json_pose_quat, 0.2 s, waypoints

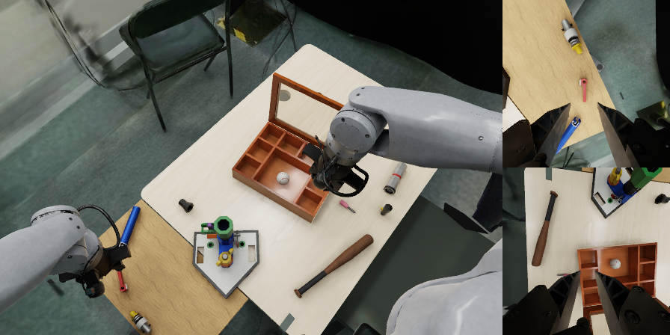R 314 -326 176, 5 12 -99, 92 39 9, 21. L 398 185 83, 0 0 -100, 12 99 0, 41. Camera 91 -19 902, 41 -23 -88, -48 -88 0
{"right": {"position": [0.314, -0.326, 0.176], "rotation": [0.012, -0.551, -0.832, -0.062], "gripper": 0.021}, "left": {"position": [0.398, 0.185, 0.083], "rotation": [0.001, -0.058, -0.998, 0.000], "gripper": 0.041}}

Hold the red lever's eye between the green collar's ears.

{"right": {"position": [0.314, -0.336, 0.176], "rotation": [0.016, -0.480, -0.875, -0.056], "gripper": 0.022}, "left": {"position": [0.398, 0.184, 0.083]}}
